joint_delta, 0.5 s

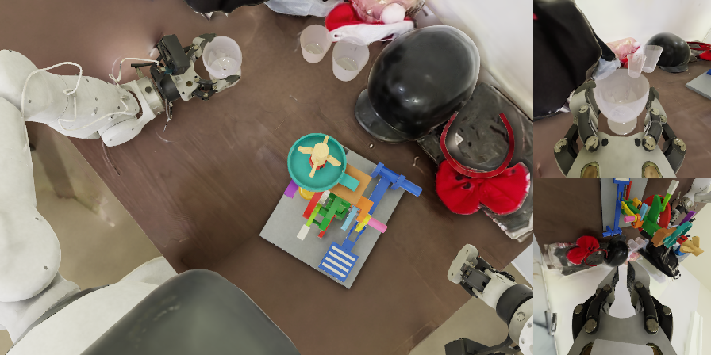R joints 64 -46 -70 -101 -117 13 -45, 436 -186 302, 13 61 -78, -37 76 53, 13. L joints 29 -36 35 -71 -3 4 70, 471 365 77, 95 -31 1, -31 -95 0, 78. Camera 203 -3 1264, 13 12 -98, 69 -72 0

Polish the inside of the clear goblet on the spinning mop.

R500500500500500500500499 L450557507416522522470497
